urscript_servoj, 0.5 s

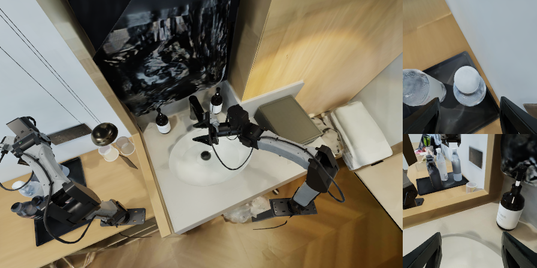R joints 46 101 78 6 -39 -10, 280 44 176, 6 97 -22, 100 -6 -1, 60. L joints 41 84 84 -55 -29 -35, 222 702 152, 5 69 -72, 100 -8 -1, 59. Camera -102 46 889, 46 -3 -89, -6 -100 0
servoj([0.8068, 1.7606, 1.3629, 0.1023, -0.6829, -0.1829]) # right
rq_move(99) # right
servoj([0.7212, 1.4740, 1.4589, -0.9531, -0.5067, -0.6115]) # left
rq_move(101) # left

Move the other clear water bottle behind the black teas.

servoj([0.8076, 1.5371, 1.3645, -0.7605, -0.4579, -0.5440]) # left
rq_move(98) # left
